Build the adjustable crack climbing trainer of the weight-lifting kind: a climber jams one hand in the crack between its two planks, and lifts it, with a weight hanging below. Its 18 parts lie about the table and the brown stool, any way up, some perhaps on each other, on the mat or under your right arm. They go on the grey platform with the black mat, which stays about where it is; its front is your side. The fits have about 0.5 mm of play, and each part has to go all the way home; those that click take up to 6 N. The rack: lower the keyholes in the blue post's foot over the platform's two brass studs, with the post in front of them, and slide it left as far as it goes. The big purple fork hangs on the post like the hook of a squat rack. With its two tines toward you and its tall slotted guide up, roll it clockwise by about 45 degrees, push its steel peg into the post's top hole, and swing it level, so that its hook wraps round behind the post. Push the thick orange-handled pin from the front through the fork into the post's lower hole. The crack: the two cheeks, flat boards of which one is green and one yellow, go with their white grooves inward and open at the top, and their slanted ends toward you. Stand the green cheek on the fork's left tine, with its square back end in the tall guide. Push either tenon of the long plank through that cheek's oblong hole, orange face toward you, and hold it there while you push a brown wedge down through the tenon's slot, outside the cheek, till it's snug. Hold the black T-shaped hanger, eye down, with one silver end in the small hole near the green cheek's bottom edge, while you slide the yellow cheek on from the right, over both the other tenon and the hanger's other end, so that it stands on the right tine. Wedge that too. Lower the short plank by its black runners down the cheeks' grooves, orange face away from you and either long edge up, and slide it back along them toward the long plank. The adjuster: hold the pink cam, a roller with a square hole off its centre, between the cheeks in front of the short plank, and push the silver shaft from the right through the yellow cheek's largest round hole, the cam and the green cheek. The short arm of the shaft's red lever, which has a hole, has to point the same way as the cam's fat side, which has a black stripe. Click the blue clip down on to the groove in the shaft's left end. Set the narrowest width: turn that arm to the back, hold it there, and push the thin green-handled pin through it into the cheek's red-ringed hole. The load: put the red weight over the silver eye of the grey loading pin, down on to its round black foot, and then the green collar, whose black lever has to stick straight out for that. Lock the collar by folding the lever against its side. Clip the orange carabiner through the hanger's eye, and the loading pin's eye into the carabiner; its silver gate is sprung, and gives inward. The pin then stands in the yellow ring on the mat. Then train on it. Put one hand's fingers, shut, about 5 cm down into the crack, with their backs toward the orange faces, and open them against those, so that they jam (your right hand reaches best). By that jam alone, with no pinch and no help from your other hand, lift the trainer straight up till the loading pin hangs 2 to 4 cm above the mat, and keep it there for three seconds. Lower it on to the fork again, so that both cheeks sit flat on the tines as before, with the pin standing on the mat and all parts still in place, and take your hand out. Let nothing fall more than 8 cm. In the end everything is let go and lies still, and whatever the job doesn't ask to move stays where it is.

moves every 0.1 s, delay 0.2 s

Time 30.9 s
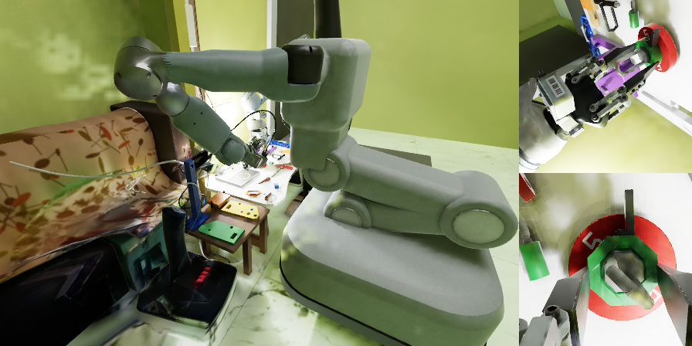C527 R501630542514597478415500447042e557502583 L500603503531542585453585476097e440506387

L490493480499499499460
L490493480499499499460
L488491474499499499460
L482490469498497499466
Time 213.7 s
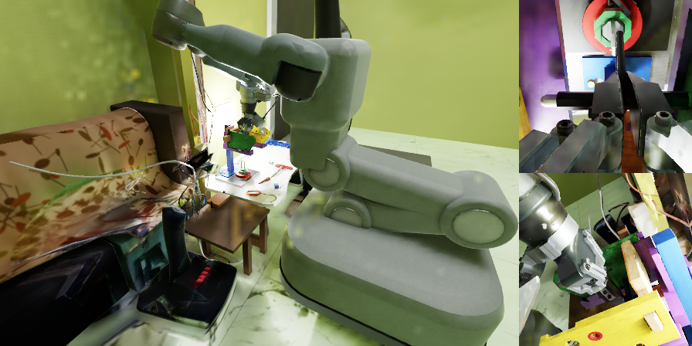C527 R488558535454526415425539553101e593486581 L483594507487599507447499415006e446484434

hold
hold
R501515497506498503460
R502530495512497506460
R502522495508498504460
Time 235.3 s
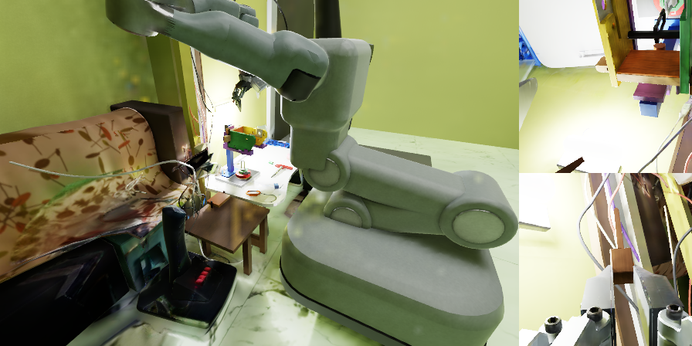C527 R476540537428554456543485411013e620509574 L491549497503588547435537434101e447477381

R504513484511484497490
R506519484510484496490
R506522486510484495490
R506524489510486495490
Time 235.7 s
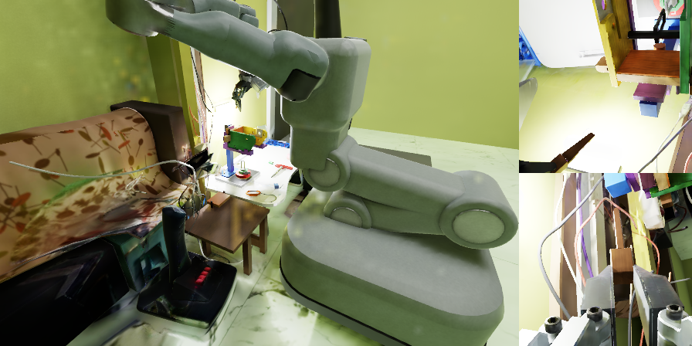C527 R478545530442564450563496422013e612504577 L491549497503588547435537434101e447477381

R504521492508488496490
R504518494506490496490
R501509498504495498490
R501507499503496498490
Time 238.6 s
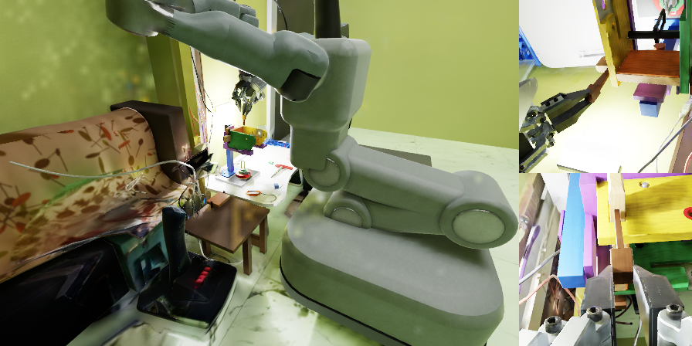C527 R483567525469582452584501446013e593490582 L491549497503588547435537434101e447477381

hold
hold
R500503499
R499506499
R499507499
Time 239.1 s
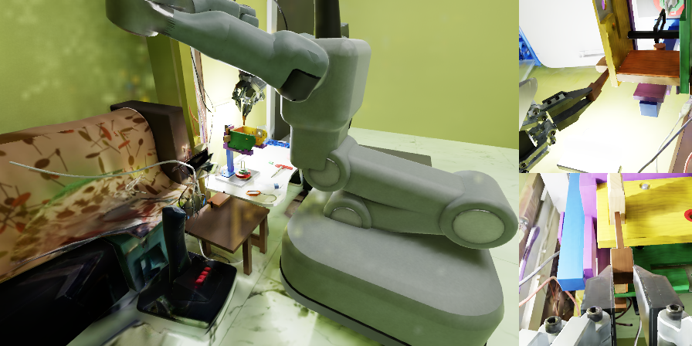C527 R483567525469582452584501446013e593490582 L491549497503588547435537434101e447477381

R500507499501499500490
R500507500
R499507499
R499508500
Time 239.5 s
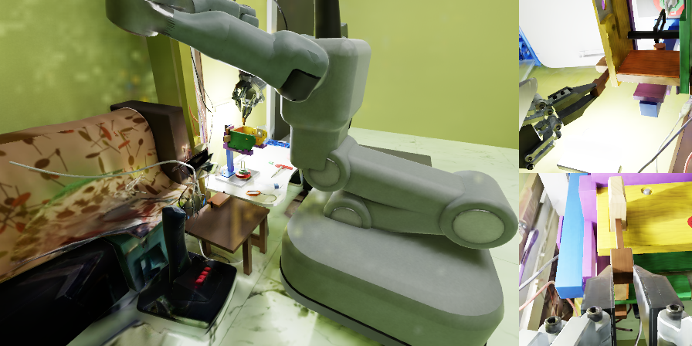C527 R483570524469582453585502447013e592490582 L491549497503588547435537434101e447477381

R499507500
R500506500e496493499
R500504500e496493499
R500503501
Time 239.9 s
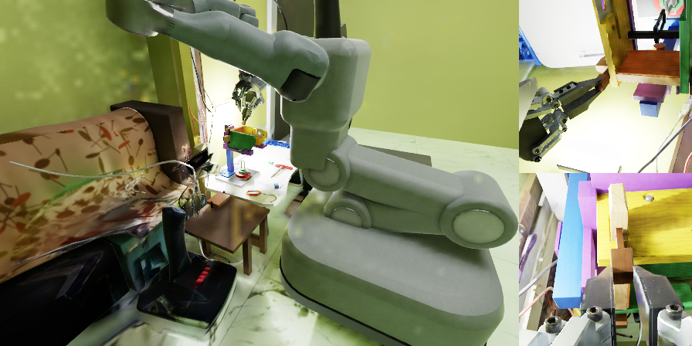C527 R482572524469582453585502447013e591490582 L491549497503588547435537434101e447477381

R500503500
R500504500
R500505500
R500505500
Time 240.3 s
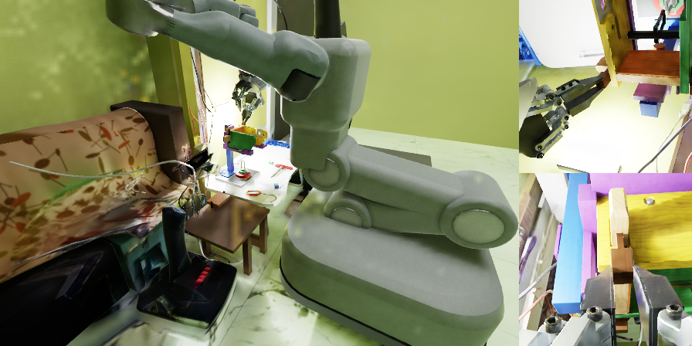C527 R482573524469582453585502447013e591489582 L491549497503588547435537434101e447477381

R500506500
R501506500
R501507500
R501506500
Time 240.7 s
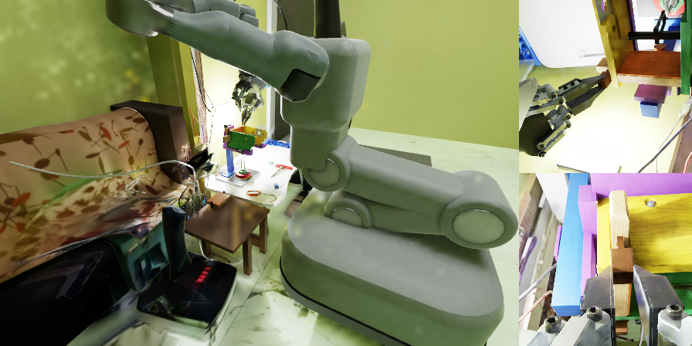C527 R482574524469582453585502447014e590489582 L491549497503588547435537434101e447477381

R501505500
R501505500
R501505500
R501505500
R501505500
R501505500
R501505500
R501505500
R501505500
R501505500
R501505500
R501505500
R501503500500500499515 L494510491497499500494
R500501500500500500515 L487520482493497500494
R500500500500500500512 L485526477492496499495
R501495502 L487527478493497499500
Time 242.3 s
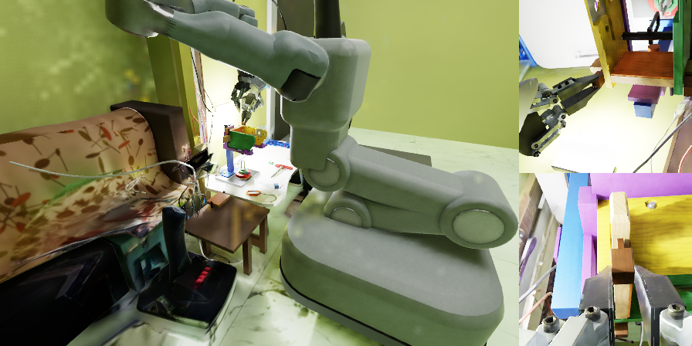C527 R482575524469582453585502447019e590489582 L489551495502590544435535432099e447478380

R502492504 L487529479493497499500
R502491506 L489530479493497499500e496516496
R503489507 L489530480493497499500e496517496
R503487508 L491531481493497499500
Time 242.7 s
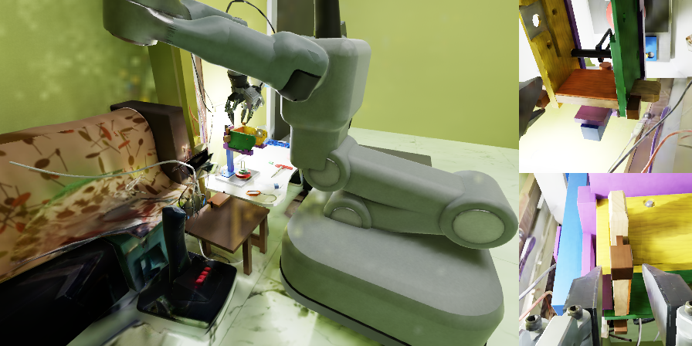C527 R483573524469582452585502448027e591489582 L482562487501593536439529426096e447482377

R503486508 L490531481493497499500
R501492506 L489531481494497499500
R499497503 L489532482494497499500
L491532482494497499500
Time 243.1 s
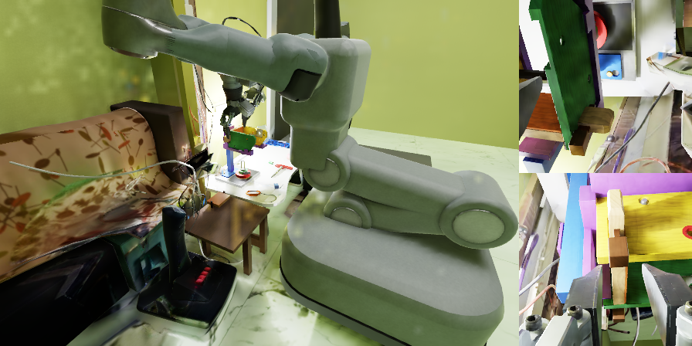C527 R484569527469582453585502448027e594489581 L477575478500596526443521421096e446488376

L490532483494497499500
Re500495499 L490532482494497499500
Re500494499 L490532483494497499500
L491532484494497499500
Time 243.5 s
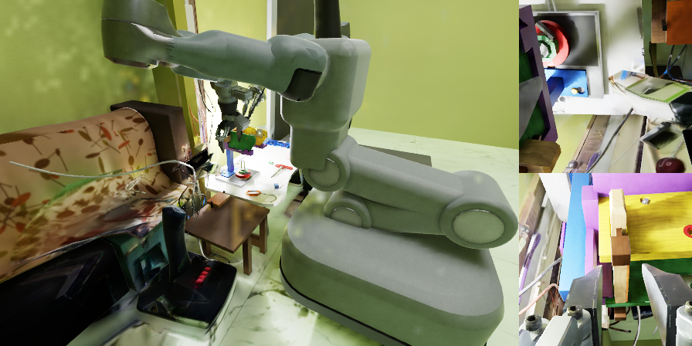C527 R484569527469582453585502447027e595489581 L473586472499598519446516418096e445492375

L491533484494497499500
L492533484495497499500
L492533485495497499500e497518500
L492533485495497499500
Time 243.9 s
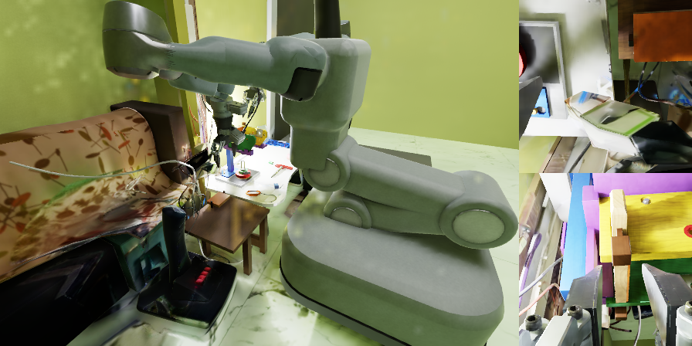C527 R484569527469582453585502447027e595488581 L468599466499599512449510414096e444497375

L493531486495498499500
L496520491497499499500
L497516494498499500500
L497516495498499500500
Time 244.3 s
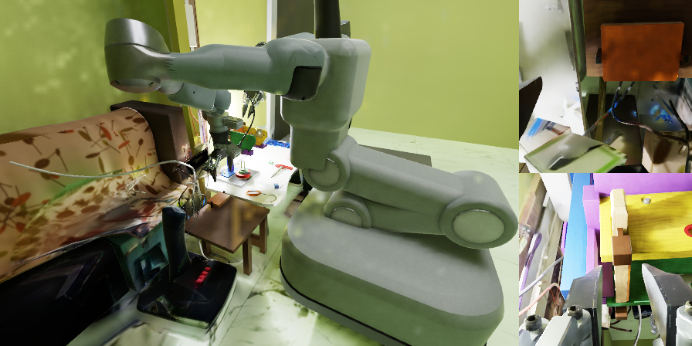C527 R484568527469582453585502447027e595488581 L465611461499600506452505412096e443502375

L498517493
L498514495498499499500
L499511495
L499509497
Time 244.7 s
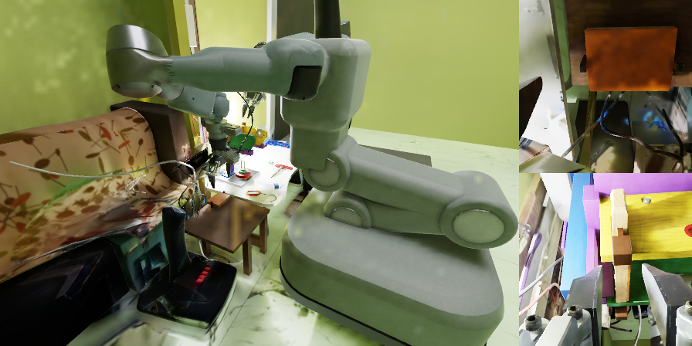C527 R484568527469582453585502447027e595488581 L463616459499600503453502412096e443504376

L499507497
L499507497499499500500
L499507497
Re500494499 L500507498
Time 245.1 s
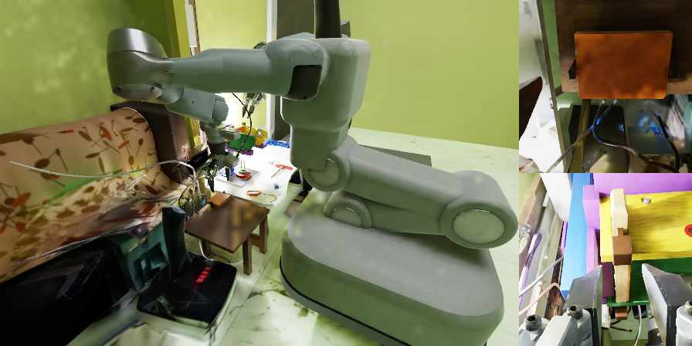C527 R484568527469582453585502447027e595487581 L462619457500600502454502411096e443506377

Re500494499 L500506498499500500500
L501503499
hold
hold
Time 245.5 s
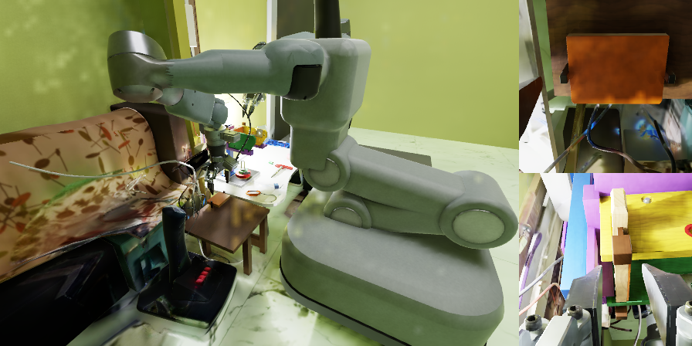C527 R484568527469582453585502447027e594486580 L462621457499600501454501411096e442507377

hold
R504494487502493503500 L501510500500500502500
R507489474504486506500 L500519500501500504500
R509486465505483507500 L503524500501500504500
R510486466505483507500 L503523500501500503500
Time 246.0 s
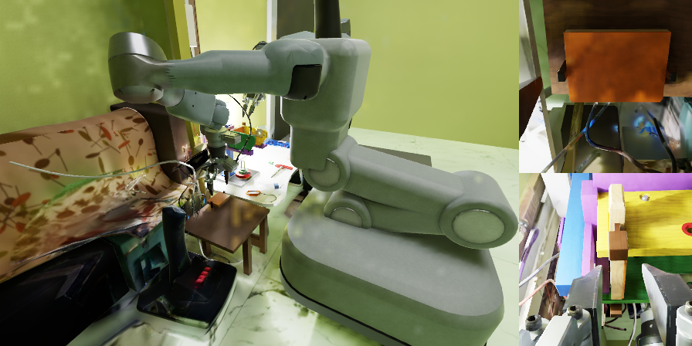C527 R485567525469582452588505453027e594486580 L461624457496600502455500411096e442508378

R510486466506483507500 L502522500e500516503
R510486466506483507500 L500521499e500516501
R510486465505482507500 L500516500
R510487467505483507500 L500510501
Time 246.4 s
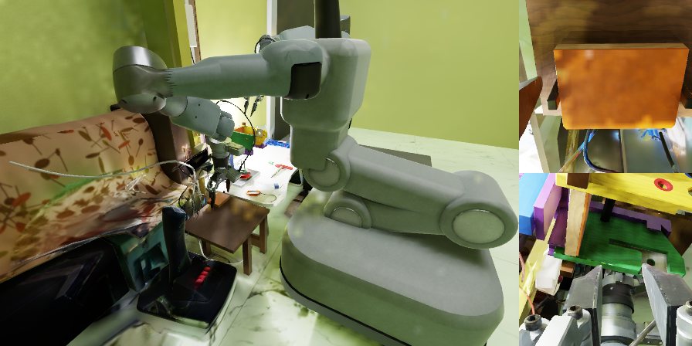C527 R488562511472583452595517475027e592482580 L462633457493600503454499411096e441513380

R510487467506483507500 L499505501501500500460
R510486467506483507500 L500502501501500500460
R509487467505483507500 L500496500500500500460
R509487467505483507500 L500492500500500500460
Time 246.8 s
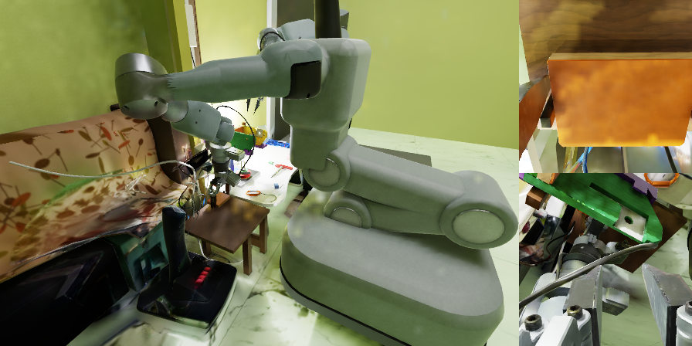C527 R492556498476584452596528500027e588477578 L461636457493600503454500411083e441515381

R510487468506483507500 L500482501500500500460
R510486468506483508500 L500475501500500500460
R508489472505485507500 L509470501501498497490
R507491477504488505500 L519470498501495493490
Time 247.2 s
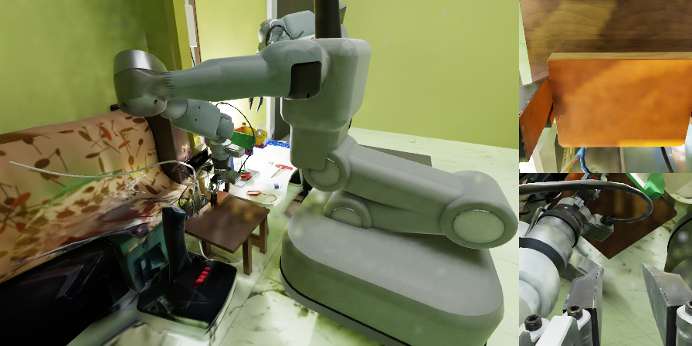C527 R495551485479585452590536525027e582470576 L462632456493600502455499411079e442514379

R506492480503489504500 L522470497501494492490
R504494486502493503500 L514479499501497495490e504498488
R502498495501497502500e499493496 L514479501501497495490e504498489
L521475499500494491490
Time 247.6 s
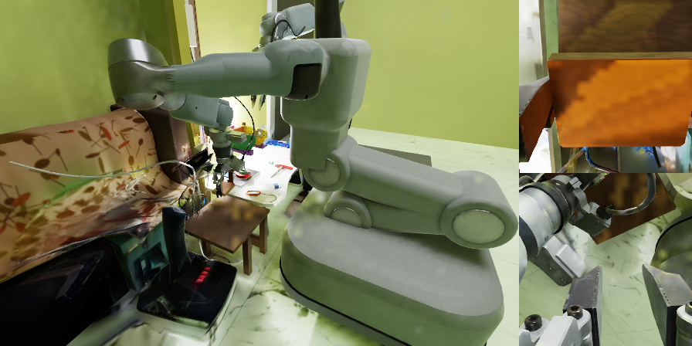C527 R498547476480586453582541541027e577464573 L468621455502600502461503408079e443509374

L521470499500493491490
L511479501501496495490
L512479502501496494490
L518473500500493490490
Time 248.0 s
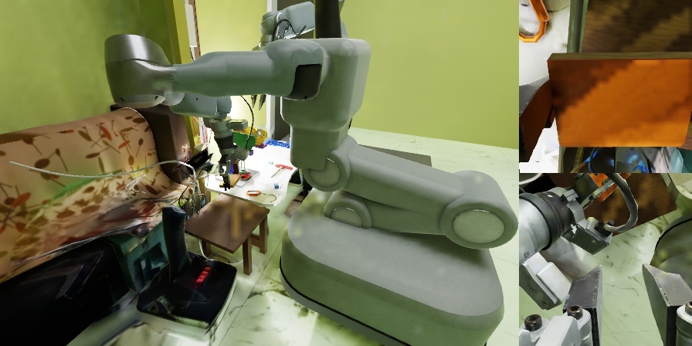C527 R498547476480586453580542542027e577463572 L476612454513599502469506405079e445508370

L515472502501493491490
L515472503501493490490
L518469503500492488490
L510476504501493491490
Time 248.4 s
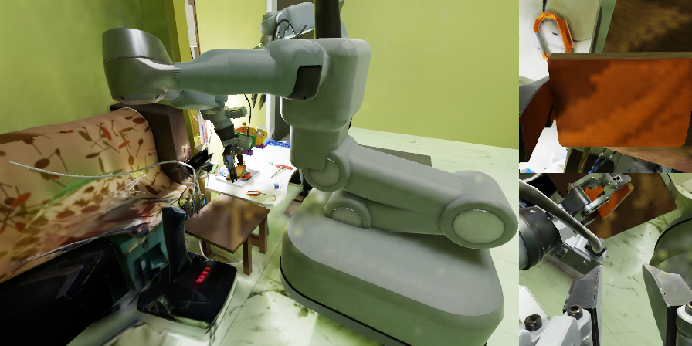C527 R498547475480586453580542543027e577463572 L484602454526596504479510403079e447506366

L508476505501492491490
L514471505500490487490e506492491
L507479506500493492490e504491495
L505480506500493492490
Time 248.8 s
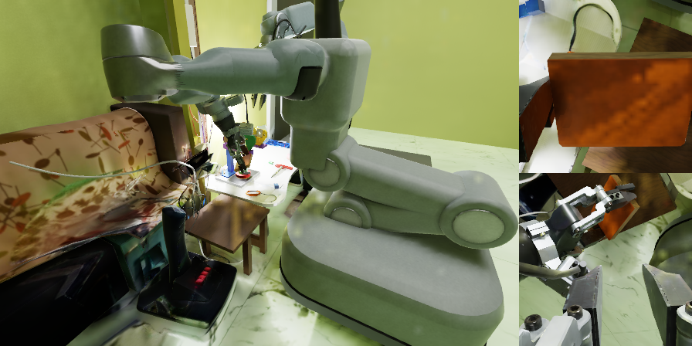C527 R498547475480586453580542543027e577463572 L491591455542590508492512401079e450504362

L513473507500490486490
L511469508500488485490
L510469509500488485490
L509471510500488485490
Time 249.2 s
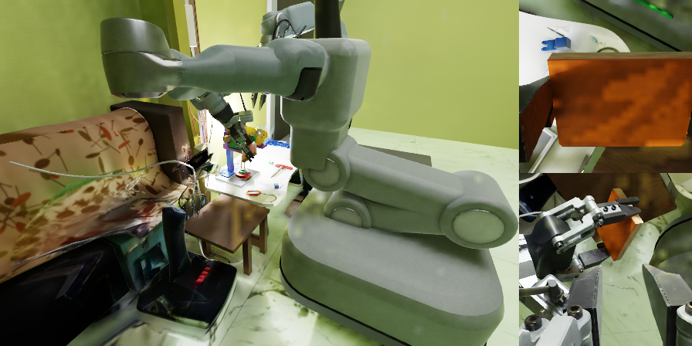C527 R498547475480586453580542543027e577463572 L496581458556582513507512401079e452503359

L507473511500488485490
L505475512500489485490
L503477513500489485490
L500488509500493491490
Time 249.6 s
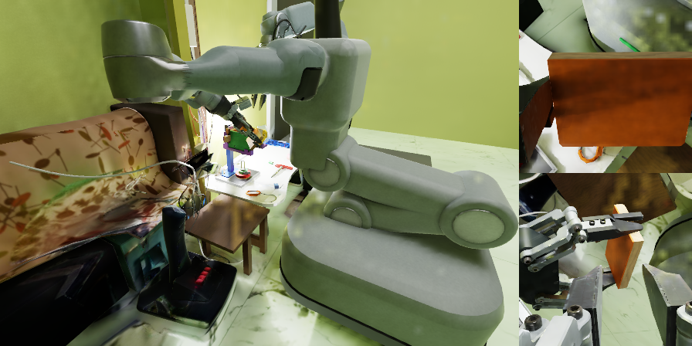C527 R498547475480586453580542543027e577463572 L501568461570567524525507404079e454504355

L497491509500493492490
L498488512500492490490
L496490511500492491490
L496493510500494493490
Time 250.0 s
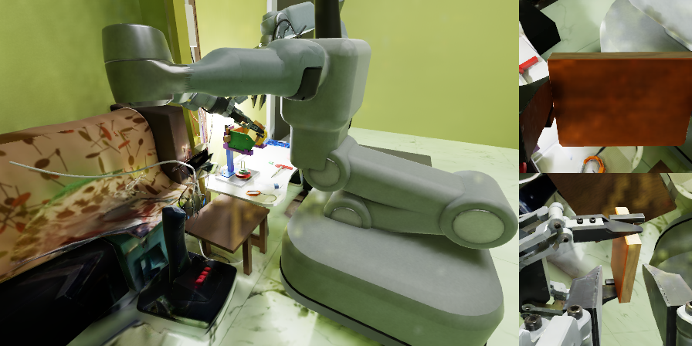C527 R498547475480586453580542543027e577463572 L502562466577555532537502407079e455505354

L495495508500495494490
L495497507500496495490
L496498506500497495490
L497498506500497496490e498496503
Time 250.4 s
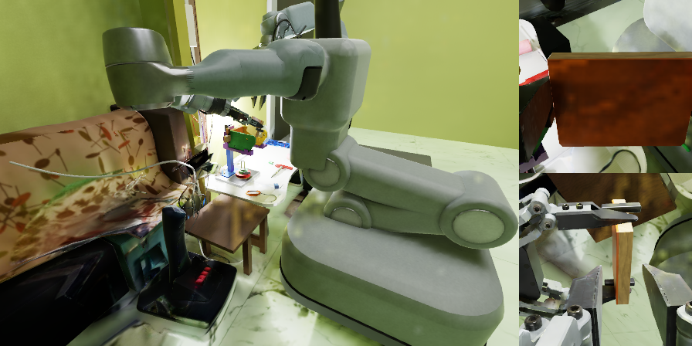C527 R498547475480586453580542543027e577463572 L500559469579547538544498410079e455506353

L497498506500497496490e498496502
L497497506500497497490
L497498505500498498490
L499499502
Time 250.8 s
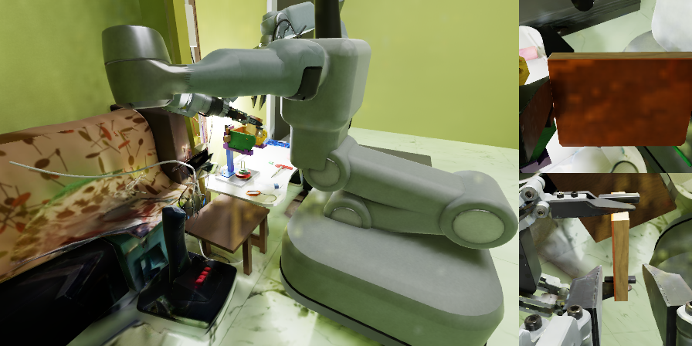C527 R498547475480586453580542543027e577463572 L499558471581543541547495412079e455505354

hold
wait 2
R498508494501500499500
R496515490
R497517490501500498500
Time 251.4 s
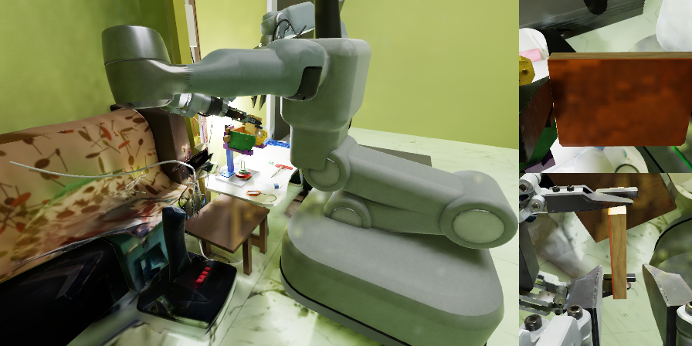C527 R498547475480586454580542543027e576462572 L499558472581542542548495413079e455505354

R499514492
R499511494
R499510496
R499508496
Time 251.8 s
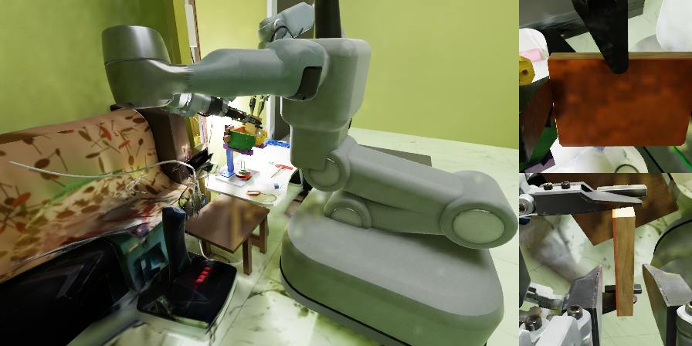C527 R497553471481587455581540543027e569460570 L499558472581542542548495413079e455505354

R499507497
R499506498
R500504499
R500504498
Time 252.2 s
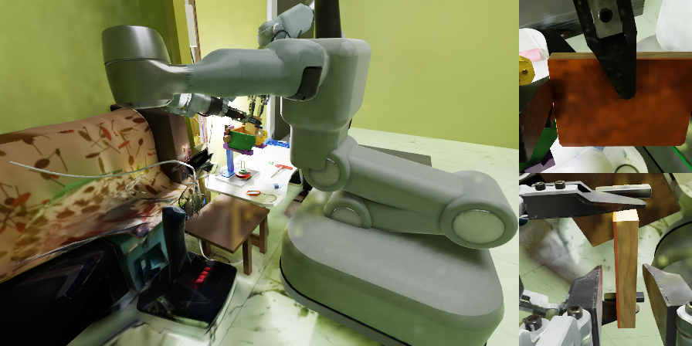C527 R496556470481587455581540543027e565459570 L499558472581542542548495413079e455505354

R499505498
R500505498
R500503499500500499474
R500501500500500499474
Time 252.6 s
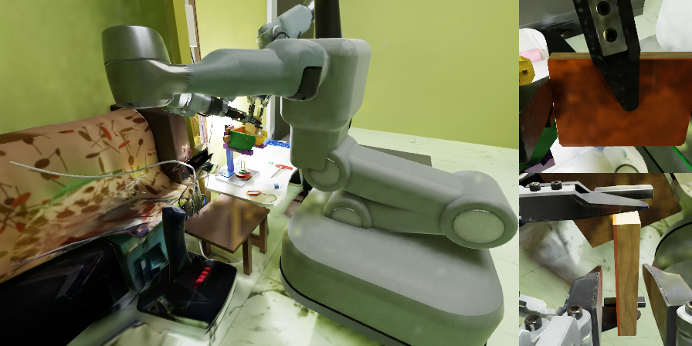C527 R496557469481587455581540543027e563459569 L499558472581542542548495413079e455505354

R499500500500500499484
R499500500500500500489
R499500500500500500489
R499500500500500500489
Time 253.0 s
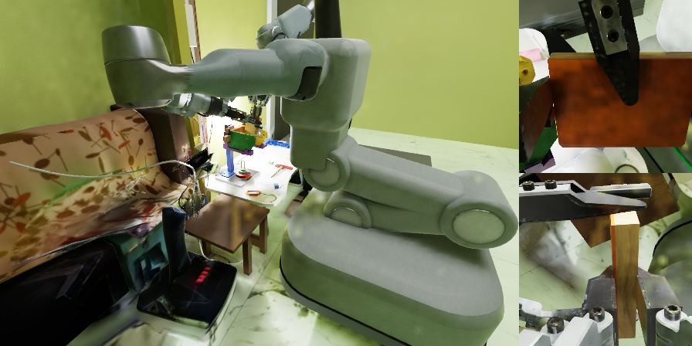C527 R496558469482587455581539544012e562459569 L499558472581542542549494413079e455505354

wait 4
L500500500500500500514
L500500500500500500514
L500500500500500500512
L500500500500500500505
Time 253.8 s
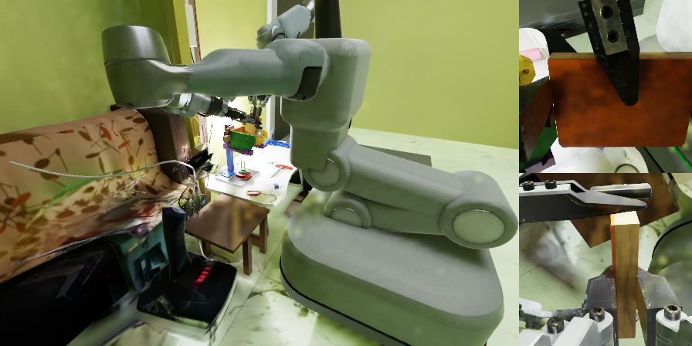C527 R496558469483587455581539544012e562459569 L499558472581542542549494413083e455505354

hold
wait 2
L495497498
L492495496
L491496497
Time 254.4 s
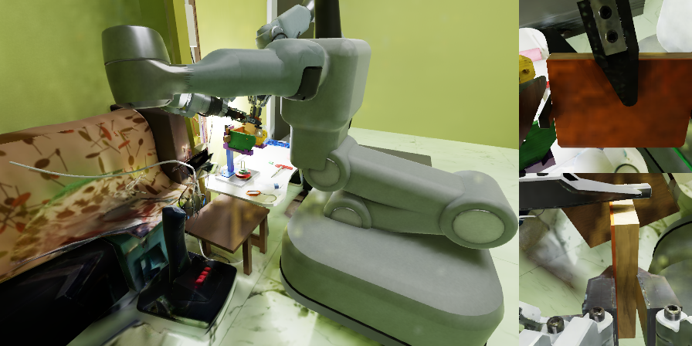C527 R496558469482587455581539544012e562459569 L499558472581542542548494413092e455505354

L491497497
L492496497
L491496498
L492496498
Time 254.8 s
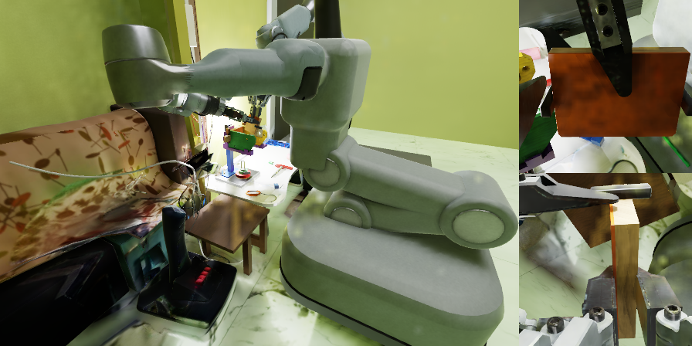C527 R496558469482587455581539544012e562459569 L496556470581541542548494413092e455505353

L492496497
L492496497
L494497498
L496498500
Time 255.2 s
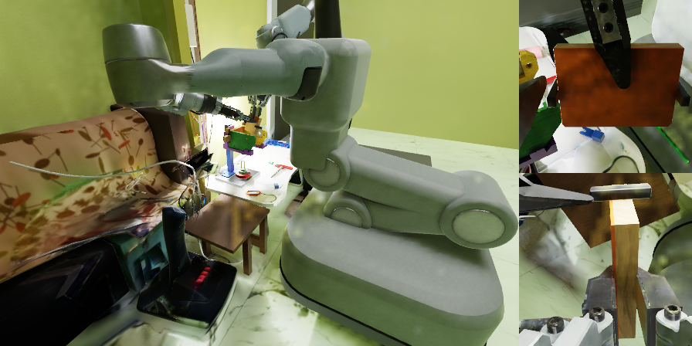C527 R496558469482587455581539544012e562459569 L494555469581542542548494413092e456505353

L498499500
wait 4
R500502503500505497490 L505495487502498498500
R500504506499510495490 L512492475503496496500
R500505507499511494490 L518491469503496495500
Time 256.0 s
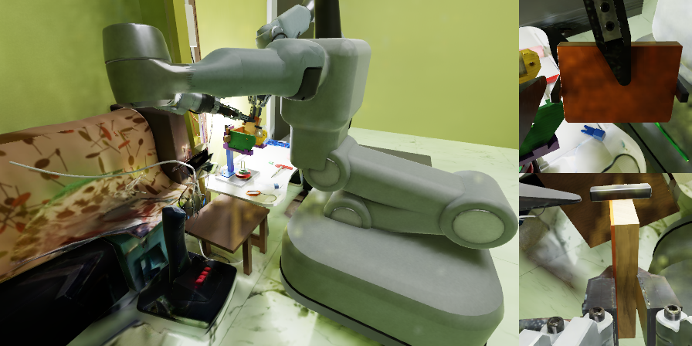C527 R496558469483588455582538543012e562459569 L493554468581541543549495413092e458505351

R500505508500511493490 L520492468504495493500
R499505510500512493490 L520494468505493492500
R498504510500511494490 L518497471504493492500
R498500513500513493490 L516501477504491490510
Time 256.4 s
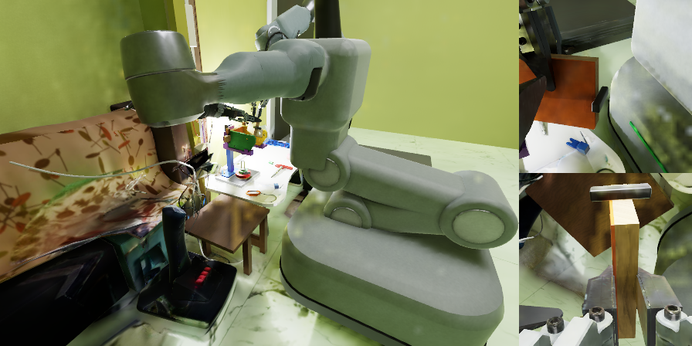C527 R496560472484589457591531529012e563459569 L499551456580532551555496417092e472508337

R498496517501516492490 L514506480505489488510
R498491521501517493490 L510511488504487487508
R499488523501518494490 L506513497503486487500
R498487525501518494490 L503515503502486487500
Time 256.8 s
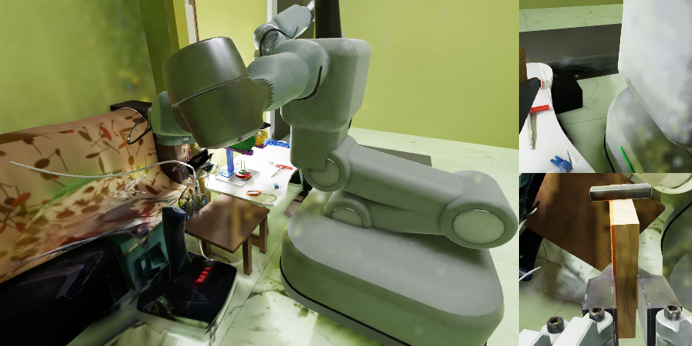C527 R496560477485591461598520510012e565459569 L504552447575517564566493425100e491510326

R499487525502518493490e521484489 L501516506502486487500e504491499
R498489525502518494490e519479485 L499516509501486488500e497491501
R497492528503518495490 L498517511500486487500
R497502526503518494490 L496515517500486487500
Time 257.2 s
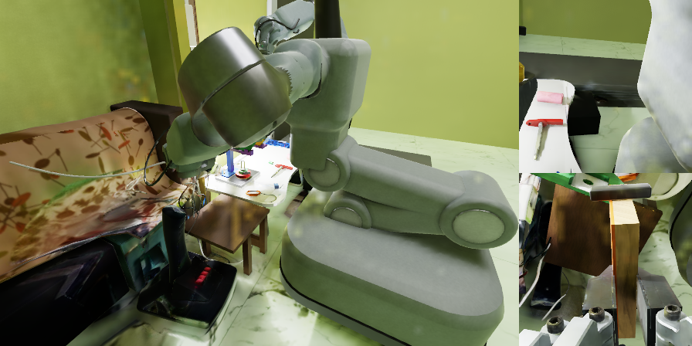C527 R496555486485593466598510484012e572456568 L504557449561502579578484440101e496508324

R496509523502519495490e503483485 L495515521499486488500
R496522517502517495490e493480482 L495512524499488489500
R496532516503514496490 L495508526499489490500
R499532511502511496490 L496506524499491492500
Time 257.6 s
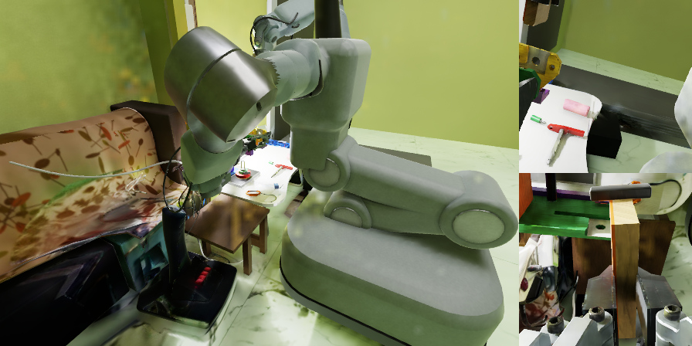C527 R495556496484595473591504459012e575450563 L500563457543494590586471457101e491507326

R502518504500506497490e488485484 L496503526498492492500
R502506501e495478477 L493501531498492492500
R500501504 L495499531499493493500
R501500502 L499500518499496496500
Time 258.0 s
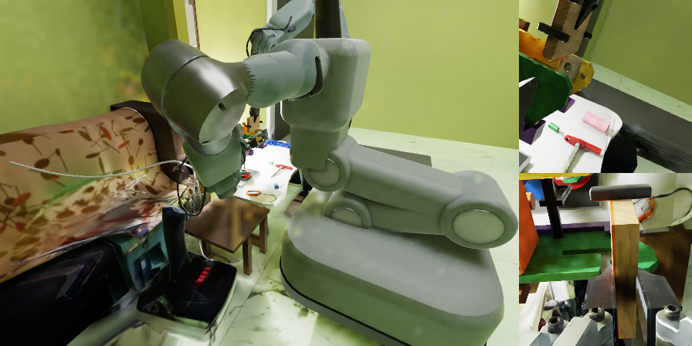C527 R494566499485596477585501448012e570446559 L496565468528492596587460471101e483510330

Re498484480 L499499514499497496500
Re497480475 L497499516499496496500
R500501503 L499498516499497497500
L499498513499498498500
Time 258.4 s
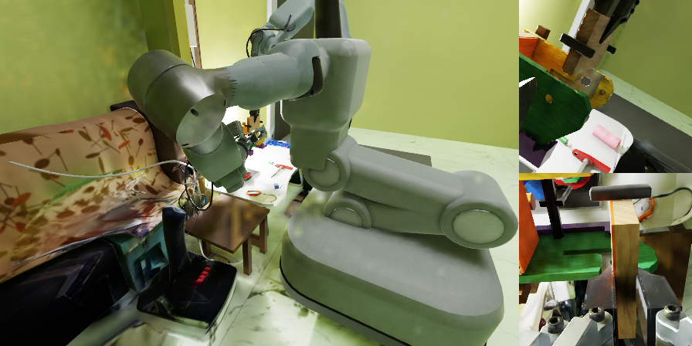C527 R494565499485596477585501448012e570440552 L494565478519492598586454479101e475512334

Re498491486 L499498511500499498500
Re498488483 L500499509500499498500
R500500503 L499500507e499506501
L500499506499499499500e501506500
